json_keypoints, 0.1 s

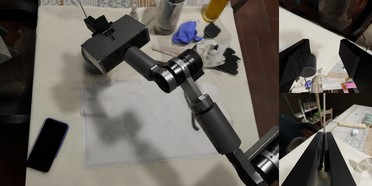R 631 119 218, 73 54 -42, 59 -80 0, 2. L 584 338 208, 25 -3 -97, 88 43 21, 51. Camera 265 49 770, 28 -8 -96, -7 -100 6
{"right": {"points": [543.3, 54.3, 267.6, 624.3, 128.2, 217.6, 637.7, 110.1, 217.6]}, "left": {"points": [554.8, 341.1, 324.0, 615.3, 352.9, 215.2, 553.2, 322.9, 200.3]}}

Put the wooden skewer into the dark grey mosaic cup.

{"right": {"points": [545.9, 56.1, 224.4, 627.7, 129.3, 174.8, 639.7, 113.0, 174.8]}, "left": {"points": [554.8, 341.1, 324.1, 615.1, 352.8, 215.2, 553.4, 323.0, 200.4]}}
